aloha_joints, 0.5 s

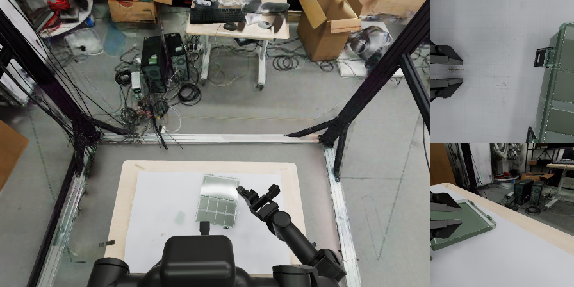R joints -9 -39 41 -81 -121 12 -7, 444 -160 77, 62 53 -57, -44 -37 -82, 12. L joints 9 13 -43 -97 79 43 75, 144 3 11, 0 -1 -100, 3 -100 1, 23. Camera 45 -39 1329, 47 1 -88, 2 -100 0
[0.153, 0.223, -0.744, -1.697, 1.375, 0.746, 1.301, 0.21, -0.165, -0.674, 0.716, -1.412, -2.109, 0.201, -0.123, 0.12]

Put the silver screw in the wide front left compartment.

[0.118, 0.256, -0.801, -1.688, 1.420, 0.694, 1.311, 0.22, -0.210, -0.648, 0.734, -1.304, -2.097, 0.243, -0.072, 0.12]
